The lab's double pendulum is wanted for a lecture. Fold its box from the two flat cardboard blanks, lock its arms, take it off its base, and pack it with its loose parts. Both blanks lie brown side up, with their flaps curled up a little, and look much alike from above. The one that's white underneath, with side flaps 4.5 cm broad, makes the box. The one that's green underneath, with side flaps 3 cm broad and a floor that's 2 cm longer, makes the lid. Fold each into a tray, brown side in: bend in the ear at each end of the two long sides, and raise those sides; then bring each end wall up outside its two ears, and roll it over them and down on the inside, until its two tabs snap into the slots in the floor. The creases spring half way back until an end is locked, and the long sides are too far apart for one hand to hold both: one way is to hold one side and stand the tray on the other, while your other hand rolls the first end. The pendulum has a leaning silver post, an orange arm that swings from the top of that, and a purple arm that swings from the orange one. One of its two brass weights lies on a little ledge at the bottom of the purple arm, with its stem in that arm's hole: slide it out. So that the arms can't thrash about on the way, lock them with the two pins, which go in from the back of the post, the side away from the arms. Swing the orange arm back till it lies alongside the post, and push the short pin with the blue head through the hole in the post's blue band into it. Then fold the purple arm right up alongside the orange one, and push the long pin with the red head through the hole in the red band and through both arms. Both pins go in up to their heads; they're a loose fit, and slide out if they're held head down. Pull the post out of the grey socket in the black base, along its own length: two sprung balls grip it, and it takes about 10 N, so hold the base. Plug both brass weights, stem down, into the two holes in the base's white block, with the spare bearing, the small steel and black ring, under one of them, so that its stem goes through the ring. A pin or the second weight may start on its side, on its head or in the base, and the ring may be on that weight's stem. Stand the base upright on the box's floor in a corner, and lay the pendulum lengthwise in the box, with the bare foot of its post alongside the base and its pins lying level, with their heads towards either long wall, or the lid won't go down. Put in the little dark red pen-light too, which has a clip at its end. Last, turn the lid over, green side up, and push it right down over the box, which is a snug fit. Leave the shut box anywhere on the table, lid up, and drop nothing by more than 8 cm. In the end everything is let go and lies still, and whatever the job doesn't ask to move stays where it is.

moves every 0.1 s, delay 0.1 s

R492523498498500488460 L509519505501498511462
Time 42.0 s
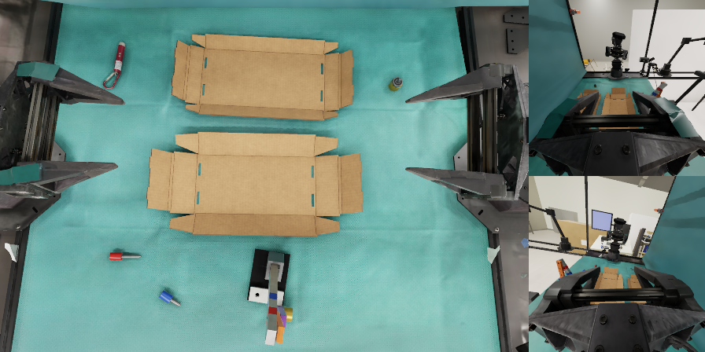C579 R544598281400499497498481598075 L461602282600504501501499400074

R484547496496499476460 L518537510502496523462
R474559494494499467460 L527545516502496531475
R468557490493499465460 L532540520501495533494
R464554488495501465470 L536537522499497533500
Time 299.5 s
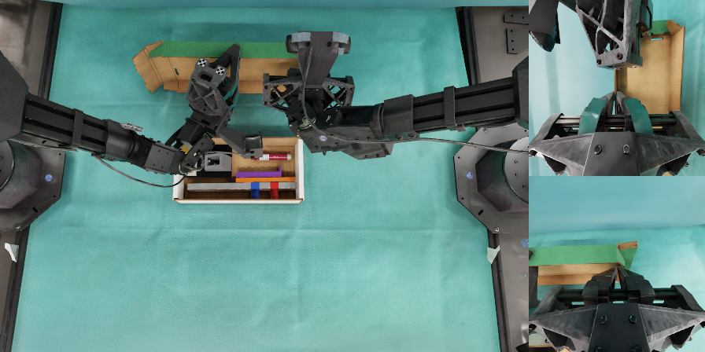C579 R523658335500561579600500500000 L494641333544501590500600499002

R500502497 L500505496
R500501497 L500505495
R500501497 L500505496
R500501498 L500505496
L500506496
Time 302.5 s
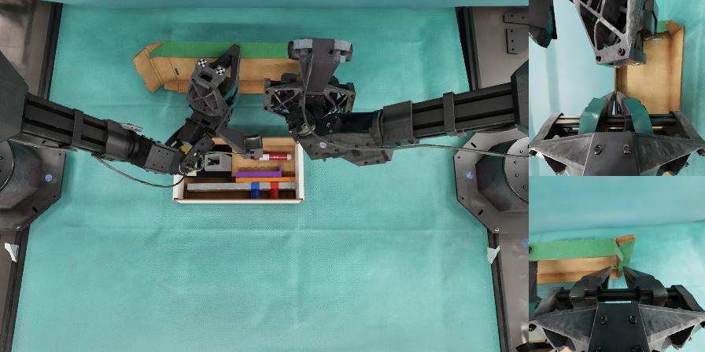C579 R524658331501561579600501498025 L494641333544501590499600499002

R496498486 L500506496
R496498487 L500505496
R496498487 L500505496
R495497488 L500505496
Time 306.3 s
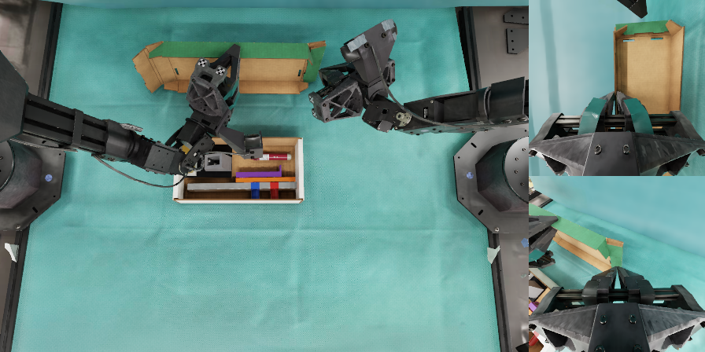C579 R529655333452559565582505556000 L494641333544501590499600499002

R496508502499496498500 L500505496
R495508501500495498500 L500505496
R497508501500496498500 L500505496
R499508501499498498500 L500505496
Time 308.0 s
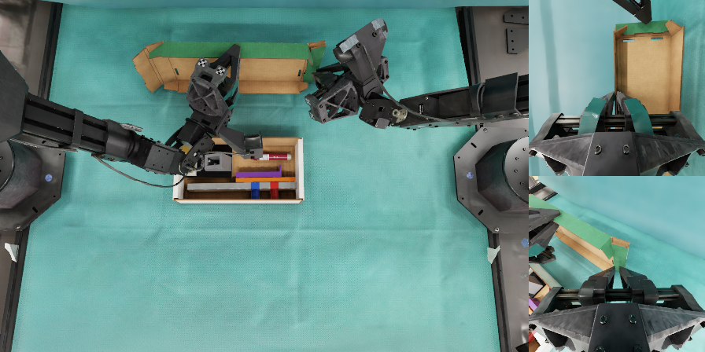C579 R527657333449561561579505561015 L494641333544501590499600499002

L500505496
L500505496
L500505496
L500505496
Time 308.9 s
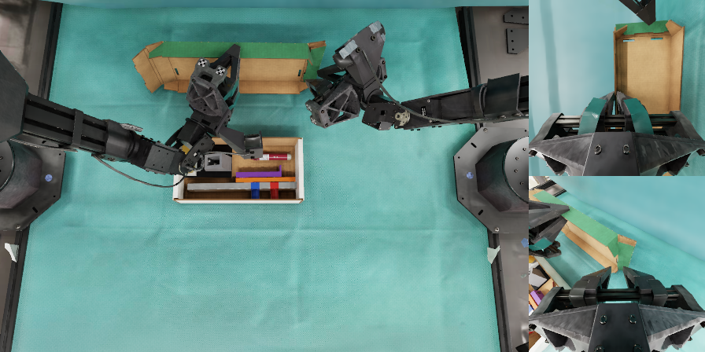C579 R525657330443560556573504568025 L494641333544501590499600499002

R489498498500502500500 L499505497
R489498502500509500500 L500505495
R491500500500507500500 L500505496
R493499499499511500500 L500505496
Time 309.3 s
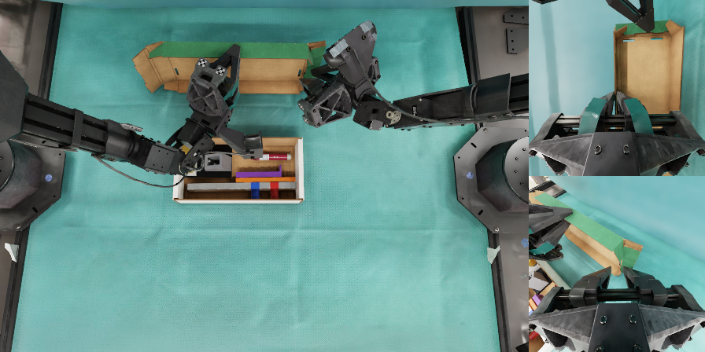C579 R522657331447560560577505564025 L494641333544501590499600499002

R495499500499515499500 L500505496
R495499500499519499500 L500505496
R496500499499520499500 L500506496
R497500500500520499500 L500505496
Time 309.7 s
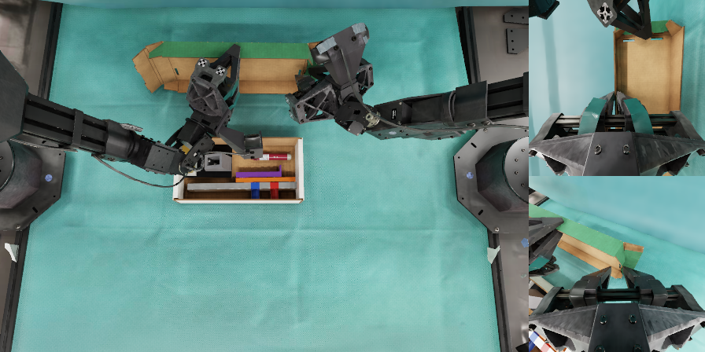C579 R521657333461561569589504546025 L494641333544501590499600499002

R498500501500520499500 L500506496
R499500502500520498500 L500505496
R500500502499520498500 L500505496
R501499504499520499500 L500505496
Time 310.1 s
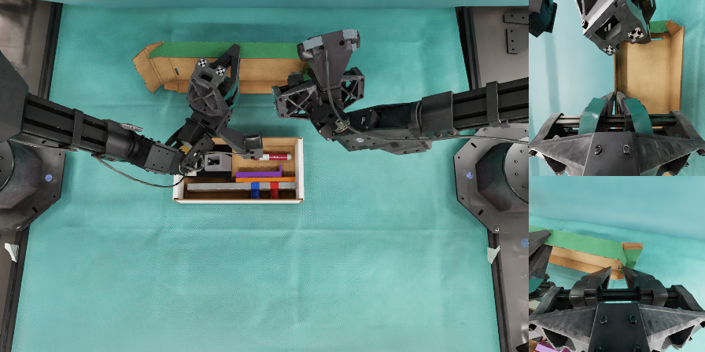C579 R521657334481562576597502523025 L494641333544501590499600499002

R502499504499521499500 L499505496
R501498503500513499500 L500504495
R501498502500506499500 L500505496
R500498501 L500505496
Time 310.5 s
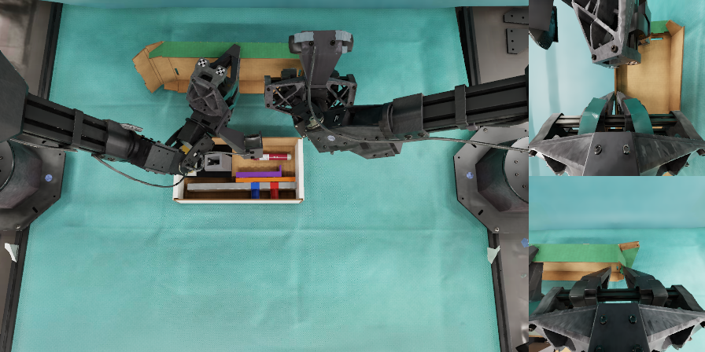C579 R522657335495562578600502505025 L494641333544501590499600499002

R499498500 L500505496
R499497501 L500505496
R499498501 L500505496
R499497501 L500505496
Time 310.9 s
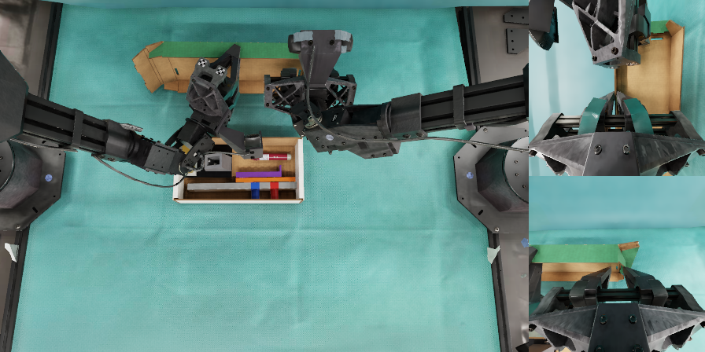C579 R522657335496562578600501505025 L494641333544501590499600499002

R499498500 L500505496
L500505496
R500498501 L500504496
L500505496
R500498501 L500505496
L500505496
L500505496
R500502500501503500475 L500505496
R502504499501506500475 L500505496
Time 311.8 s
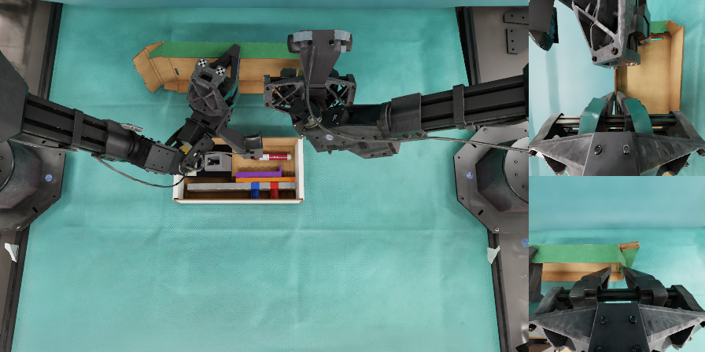C579 R522657335496562578600501504013 L494641333544501590499600499002

R501505498500505500487 L500505496
R501506497 L500504496
R501506496 L500505496
R501505496 L500505496
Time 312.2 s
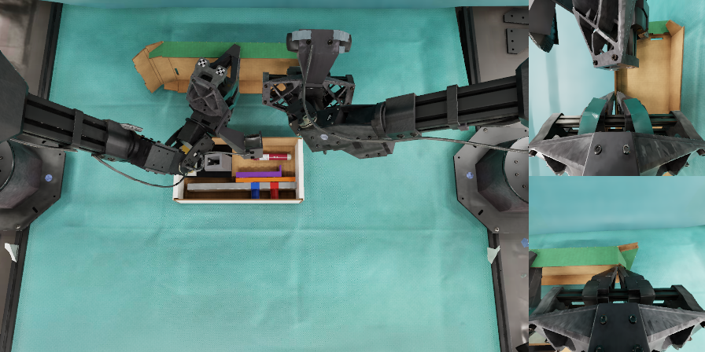C579 R522657335499561579600501501000 L494641333544501590499600499002

R501505496 L499505497
R501504497 L500504497
R500502498 L500505496
R500501498 L500505496
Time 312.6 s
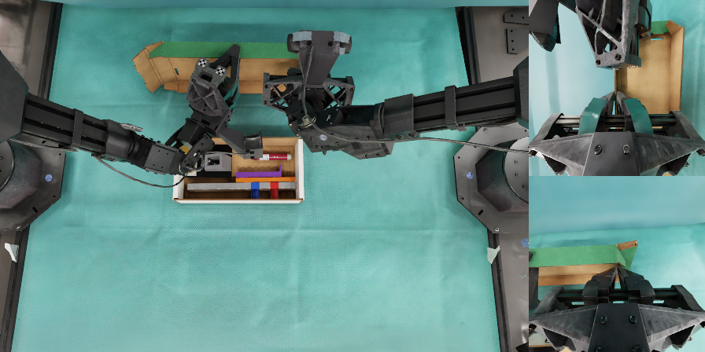C579 R523658335500562579600501499000 L494641333544501590499600499002

L500505496
L500505497
L499505497
L500505496
L500505496
L499505496
L500505496
L500505496
R515493489497500500500 L500504496
R529485478494500500500 L500505496
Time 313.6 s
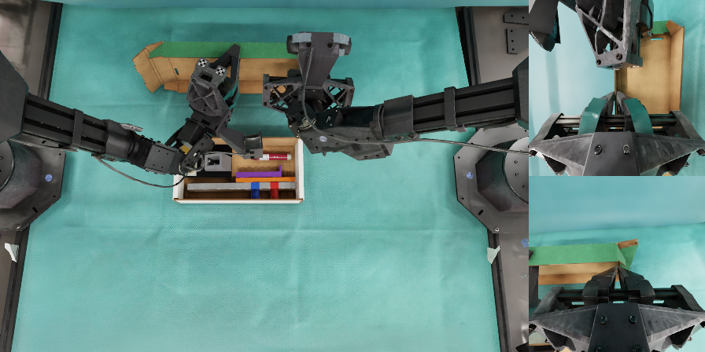C579 R524658334500563578600501499000 L494641333544501590499600499002

R525476483484499501500 L500505496
R516473495476498502500 L500505496
R509474506472500503500 L500505496
R508474512470502504500 L500504496
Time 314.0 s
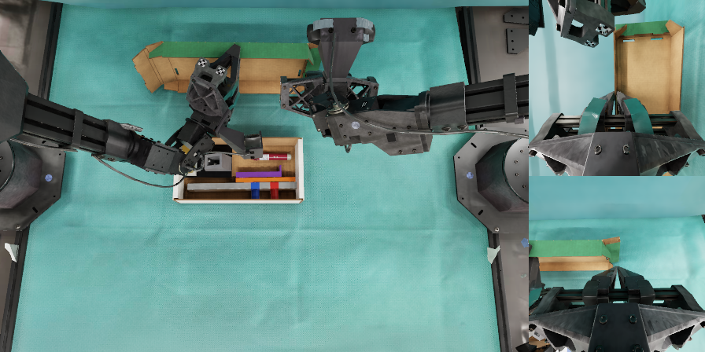C579 R531652329500580560600499502000 L494641333544501590499600499002

R504473510469502504500 L500505496
R502471510469502505500 L500505496
R501471510470502505500 L499505497
R500469510470502506500 L500504497
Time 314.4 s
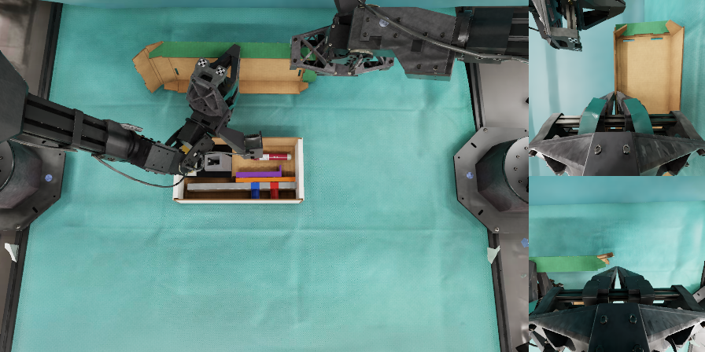C579 R533645332500596526600499501000 L494641333544501590499600499002

R499478507481502505500 L500505496
R498488505491502503500 L500505496
R496496501497500502500 L500505496
R496498501 L500504496
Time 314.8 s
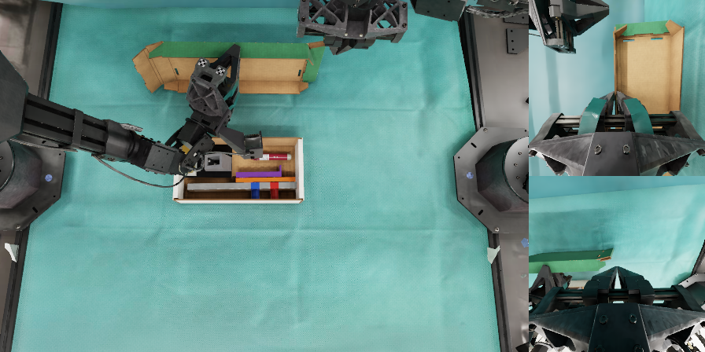C579 R534640333498600510600502498000 L494641333544501590499600499002

R496498502 L500506496
R497497503 L500505496
R498499503 L499505496
R498499502 L500505496
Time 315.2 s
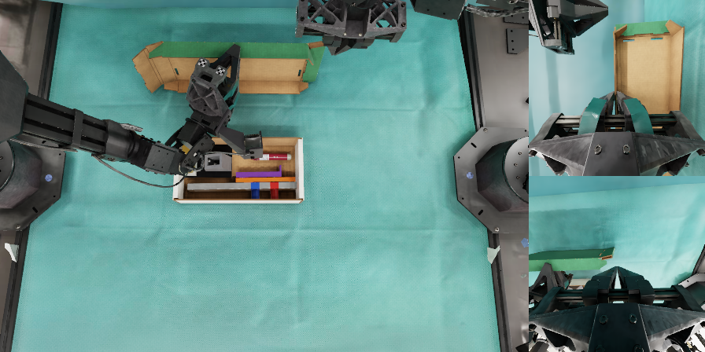C579 R533640333497600509600503499000 L494641333544501590499600499002

L500504496
L500505497
L500505496
L500505496
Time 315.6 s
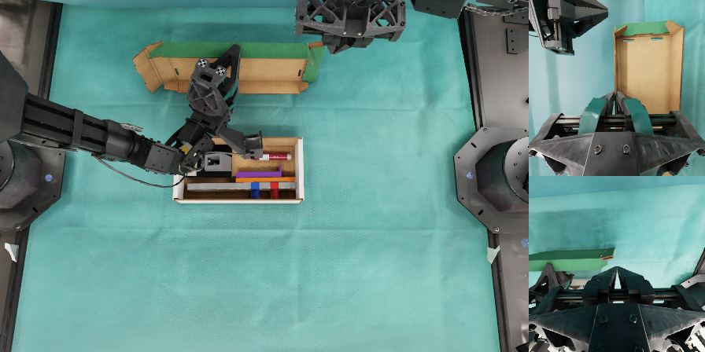C579 R533640333497599509600503499000 L494641333544501590499600499002

L500505496
R500503500 L500505496
R499506500 L500505497
R498507499500501499500 L500505496
R499509498 L500505496
R499510498 L500505496
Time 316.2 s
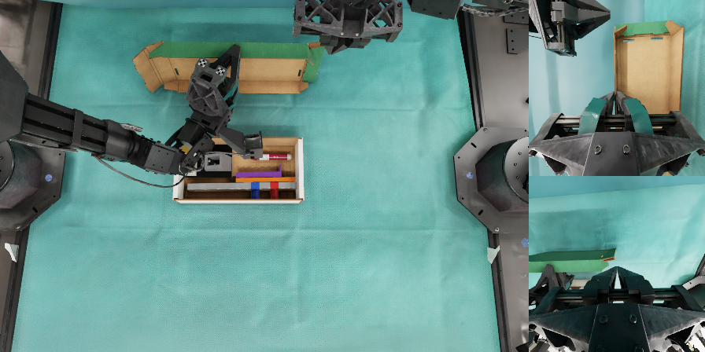C579 R532642334497599510600503499000 L494641333544501590499600499002

R499508499 L500505496
R499509497500501498500 L500505496
R499510497 L500504497
R498511495 L500504496
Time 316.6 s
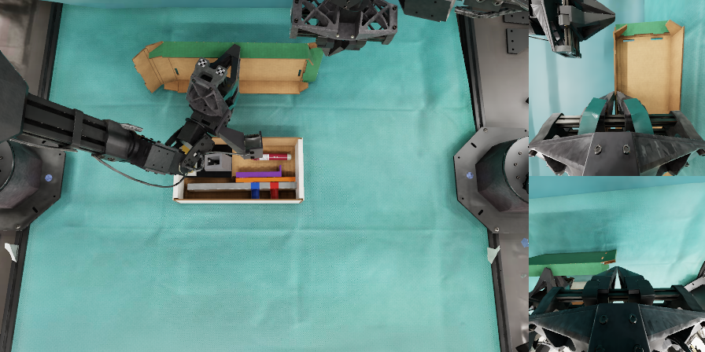C579 R532644334498600510600502498000 L494641333544501590499600499002

R497510495 L500505496
R498510495 L500505496
R499510494499499498500 L500505497
R500508497 L500504495
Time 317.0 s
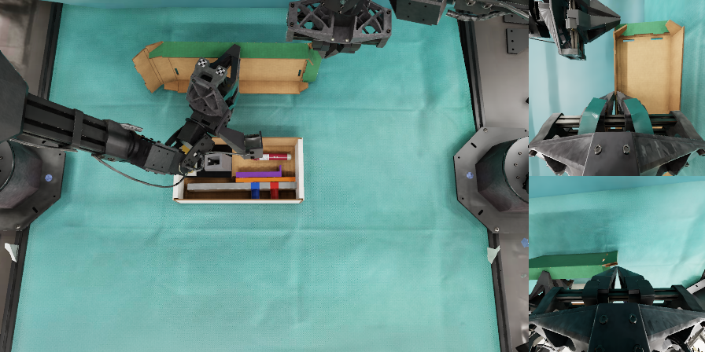C579 R531646334498599510600503498000 L494641333544501590499600499002

R501506500 L500504496
R500503503 L500505496
R500501504 L500505496
R501501506 L500505496
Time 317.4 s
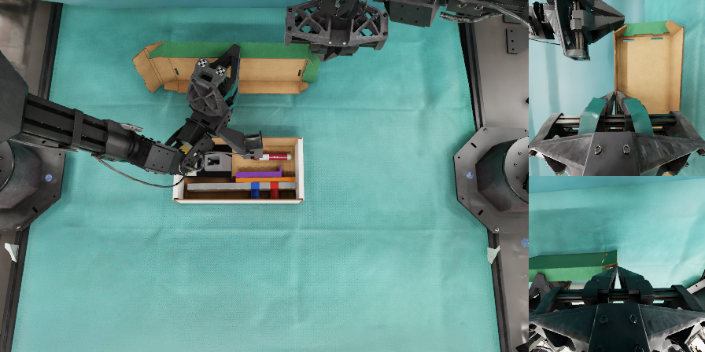C579 R530648334499600509600501499000 L494641333544501590499600499002

R500500500 L500505496
L500504496
L500505497
L500504496
R507497499 L500505496
R513495497 L501505496
R522493499 L500505495
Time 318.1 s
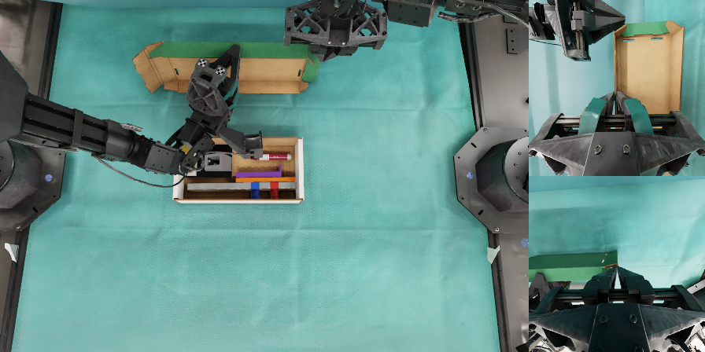C579 R531648334499600509600501499000 L494641333544501590499600499002

R525492501 L500505496
R519494501 L500505497
R512497500 L500505497490501501499
R506498498 L499503496482501501499
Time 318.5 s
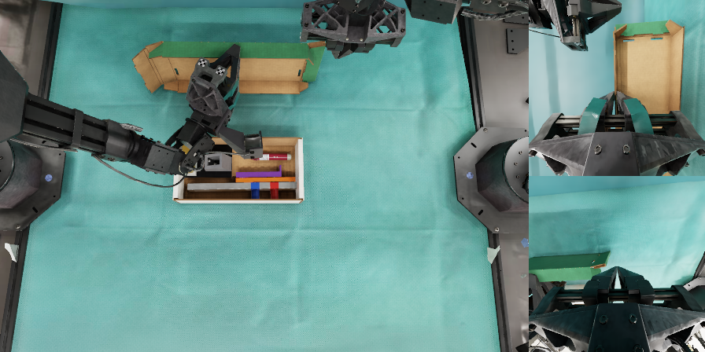C579 R537646335499600509600501497000 L494641333544503590499600497002

R504498498 L500503496477501501499
R503497498 L500503496476501501499
R503498498 L500503497475501501499
R503499497 L500504497475500501499
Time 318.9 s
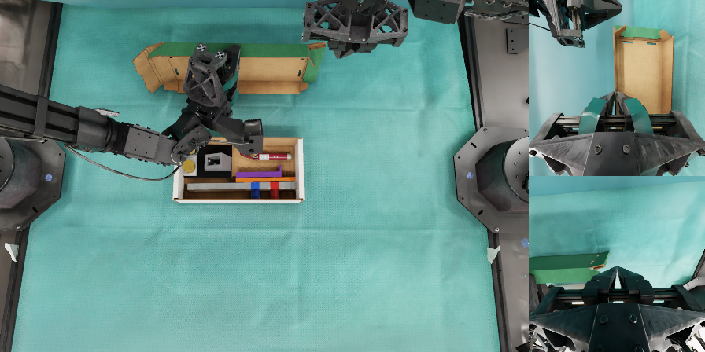C579 R538646335499600509600501498000 L494640332545526585498596472002

R501499498 L500504499474500500499
L500504499474500500499
L500501499481500500499
L500499499489499500499
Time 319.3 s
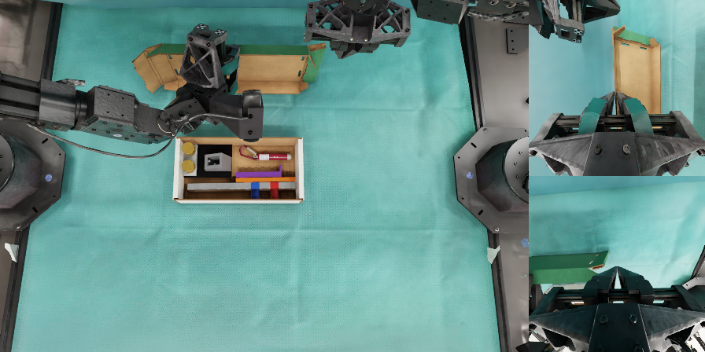C579 R538646334499600509600501498000 L494640332545545577497587450002

L500498500494499499499
L500495500497499499499
L500493500
L500490500
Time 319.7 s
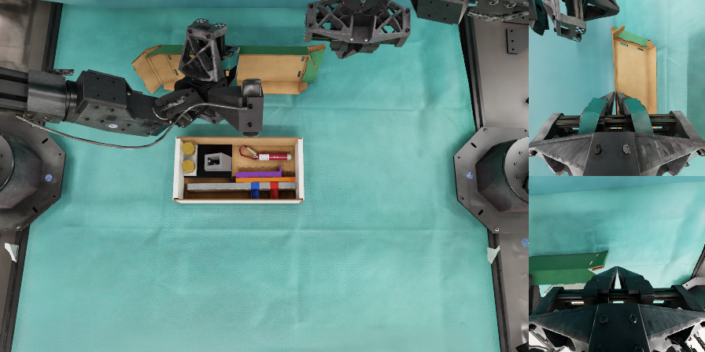C579 R538646334499600509600501498000 L493640332545551573497583444002

L502489499
L502490500
L504490500
L503491500
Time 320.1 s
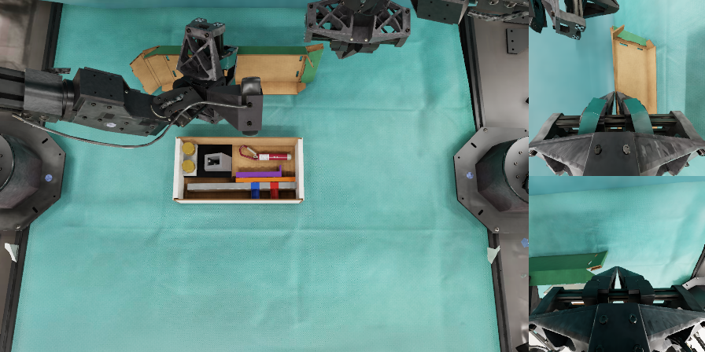C579 R538646334499600509600501498000 L493639332544552573497582443002

L503490501
L504490501
L504491501
L503491500
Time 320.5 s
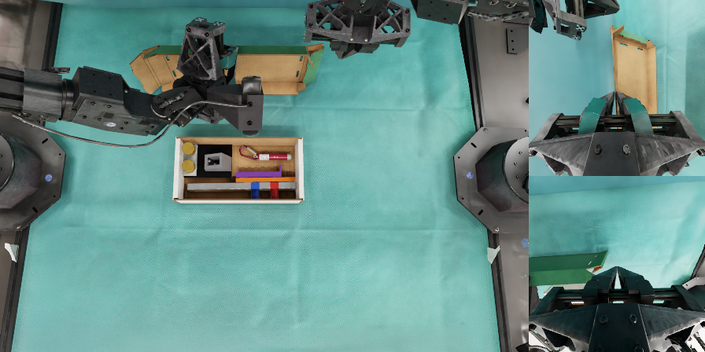C579 R538646334499600509600501498000 L493639332544552573497582443002

L502494500
L502496500
L501497500
L501498500
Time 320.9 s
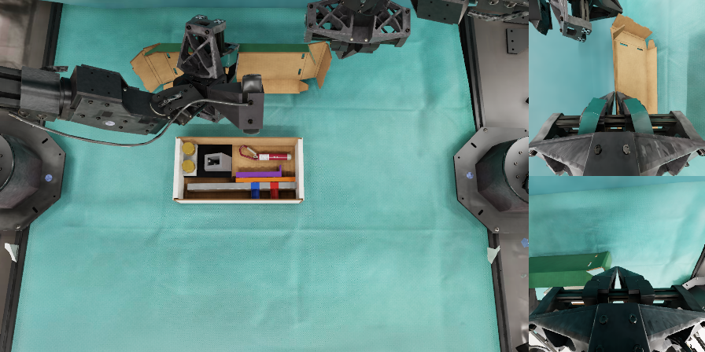C579 R538646334499600509600501498000 L494637332545551573498583444002

hold
hold
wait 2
R500502506 L500505501
R500503512 L499511502
